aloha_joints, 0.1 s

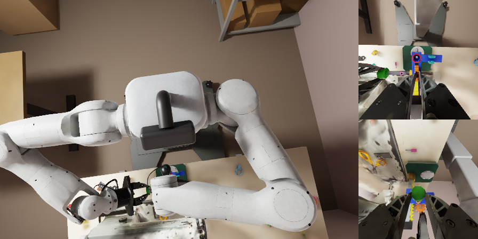R joints -93 -2 66 -126 -146 -8 -48, 252 -136 133, 1 69 -72, -100 -2 -3, 30. L joints -18 -75 19 -121 -11 13 -69, 234 -36 171, 4 0 -100, -2 100 0, 9. Camera 113 18 1047, -16 2 -99, 14 99 0
[-0.320, -1.316, 0.331, -2.117, -0.192, 0.232, -1.201, 0.11, -1.618, -0.036, 1.152, -2.191, -2.544, -0.147, -0.837, 0.36]

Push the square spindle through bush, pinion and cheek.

[-0.313, -1.320, 0.338, -2.115, -0.183, 0.235, -1.193, 0.00, -1.618, -0.036, 1.152, -2.191, -2.544, -0.147, -0.837, 0.00]
